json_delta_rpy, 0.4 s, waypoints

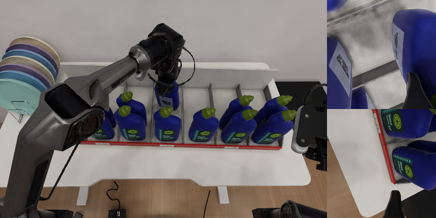R 176 -326 309, 36 0 -93, 90 -25 35, 60. L 401 -21 205, 18 -6 -98, 92 -35 19, 34. Camera 1 4 725, 51 -1 -86, -1 -100 1

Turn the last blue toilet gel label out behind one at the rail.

{"right": {"position": {"x": 0.1, "y": -0.1, "z": -0.1}}, "left": {"position": {"x": -8.9, "y": -1.7, "z": -2.2}, "rotation": {"roll": 5.1, "pitch": 0.5, "yaw": -25.2}, "grip": 0.00}}
